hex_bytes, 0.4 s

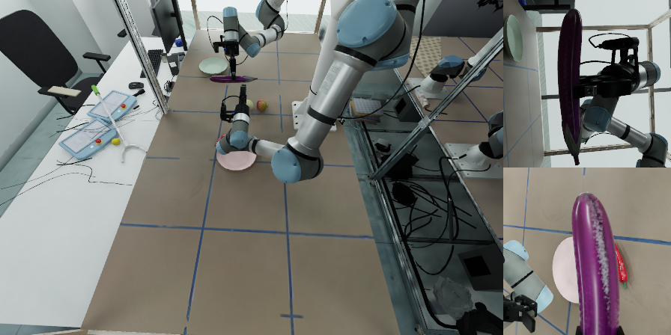R -91 700 1058, 4 76 -64, -7 65 76, 32. L -31 679 910, 4 -8 100, 5 -100 -8, 87. Camera 1001, 1 83 56, 100 -1 0

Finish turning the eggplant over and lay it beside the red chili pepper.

9687FFB233A47C1749FFF802804805800800800016
